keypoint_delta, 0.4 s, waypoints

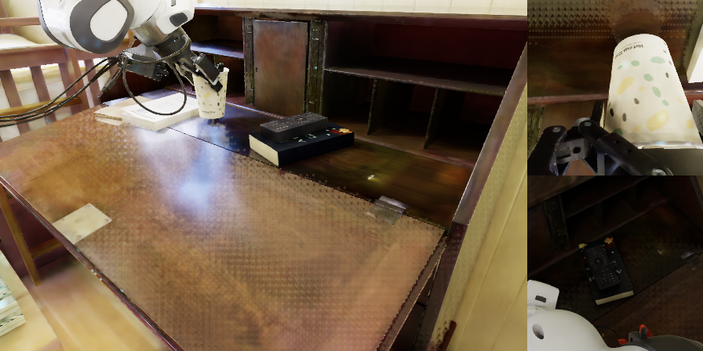R -135 199 826, 43 77 47, -72 -2 69, 79. Camera 281, 0 47 88, 100 1 0

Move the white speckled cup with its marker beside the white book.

R496494494498497502505500496
